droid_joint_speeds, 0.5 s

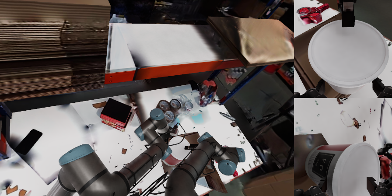R joints -160 -99 -101 -90 125 -31, 174 -602 223, 45 45 -77, 54 54 64, 76. L joints 21 -58 82 -131 -122 -119, 260 -519 189, -40 -42 -81, -71 70 -1, 88. Camera 46 17 1204, 46 -40 -79, -36 -90 25

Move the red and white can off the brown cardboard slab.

[0.00, 0.00, 0.00, 0.00, 0.00, 0.00, 0.14, 0.00, 0.00, 0.00, 0.00, 0.00, 0.00, 0.00]
